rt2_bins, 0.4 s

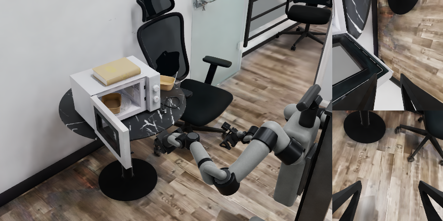R 507 -297 -116, 74 -12 -66, 2 -98 20, 89. L 625 219 128, 69 -6 -72, -72 6 -69, 35. Base. Camera -200 1301 1271, 48 -67 -56, -81 -58 0

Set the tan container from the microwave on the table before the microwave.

0 128 128 128 128 128 128 3 128 128 128 128 128 128 158 143 128 126
